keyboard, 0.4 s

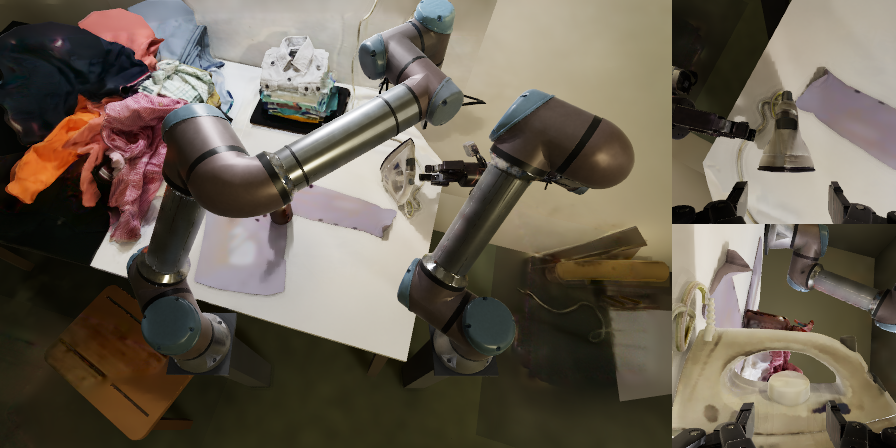R 249 946 668, -100 -8 0, 8 -98 -20, 59. L 179 764 688, 0 100 0, -98 0 -18, 65. Camera 1053, -2 88 47, 100 2 0

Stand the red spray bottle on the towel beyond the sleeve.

L> a43 r12 e6
